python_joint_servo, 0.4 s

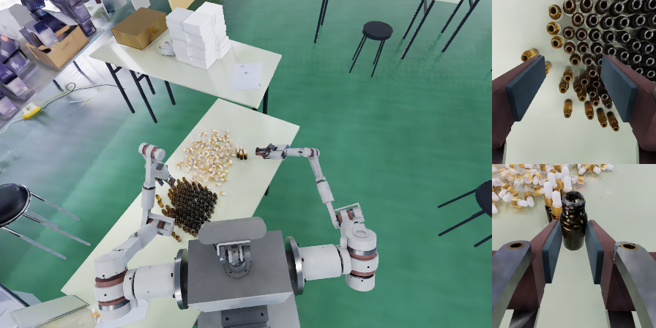R joints 137 -72 -110 -61 67 64 -49, 704 -165 99, 50 65 -58, 79 -61 0, 21. L joints -126 -93 109 -110 -15 142 -7, 497 327 189, 2 -1 -100, -39 -92 0, 50. Camera -156 -25 1334, 54 -4 -84, -11 -99 -2
right.servo_j([2.394, -1.264, -1.919, -1.072, 1.162, 1.122, -0.850])
right.gripper.move(0.021)
left.servo_j([-2.192, -1.616, 1.909, -1.916, -0.265, 2.485, -0.122])
left.gripper.move(0.050)

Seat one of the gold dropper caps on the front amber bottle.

right.gripper.move(0.014)
left.servo_j([-2.257, -1.642, 2.134, -1.688, -0.385, 2.253, 0.139])
